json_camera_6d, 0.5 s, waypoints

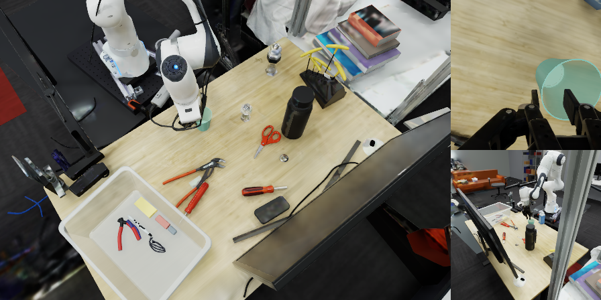R -105 -115 1109, 7 29 96, 56 -81 20, 33. Camera 1029, 0 -46 -89
{"arm": {"position": [-0.105, -0.115, 1.109], "rotation": [-0.827, -0.518, 0.220, 0.557, -0.806, 0.199], "gripper": 0.033}}

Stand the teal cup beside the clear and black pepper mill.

{"arm": {"position": [-0.108, -0.099, 1.135], "rotation": [-0.835, -0.512, 0.204, 0.548, -0.807, 0.218], "gripper": 0.033}}
